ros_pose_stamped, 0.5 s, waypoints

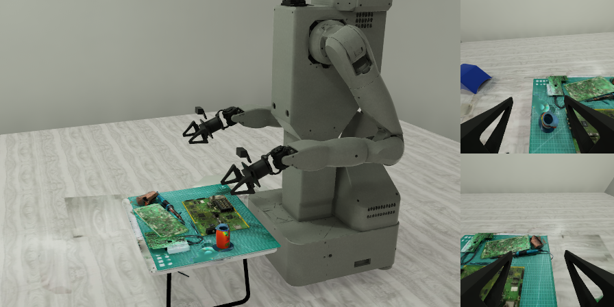R 450 -235 265, 93 3 -36, 3 -100 0, 89. L 438 260 245, 92 3 -38, 2 -100 -4, 89. Camera 934 1717 926, -31 -89 -34, -95 33 0
right_pose: {position: {x: 0.4499, y: -0.2350, z: 0.2648}, orientation: {x: -0.824, y: -0.012, z: -0.567, w: 0.011}}
right_gripper: {position: 0.0887}
left_pose: {position: {x: 0.4383, y: 0.2601, z: 0.2446}, orientation: {x: -0.831, y: 0.003, z: -0.556, w: 0.021}}
left_gripper: {position: 0.0891}

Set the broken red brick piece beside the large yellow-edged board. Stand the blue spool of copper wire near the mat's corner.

right_pose: {position: {x: 0.4813, y: -0.2390, z: 0.2317}, orientation: {x: -0.862, y: -0.055, z: -0.502, w: 0.030}}
left_pose: {position: {x: 0.4341, y: 0.2628, z: 0.2180}, orientation: {x: -0.849, y: 0.086, z: -0.521, w: -0.012}}
